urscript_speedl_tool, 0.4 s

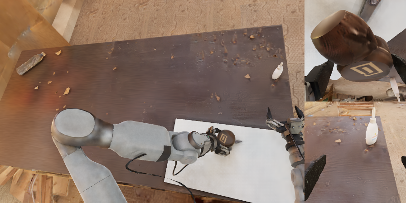R 283 915 338, 2 27 96, 100 2 -3, 100. L 46 925 220, 50 83 26, -41 -5 91, 78. Camera 1018, -27 87 42, 96 29 0

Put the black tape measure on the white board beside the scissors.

speedl(in_tool([0.000, 0.000, 0.000, 0.00, 0.00, 0.00]), a=5) # right
rq_move(0) # right
speedl(in_tool([0.056, -0.154, -0.047, 0.31, 0.06, 0.33]), a=5) # left
rq_move(162) # left
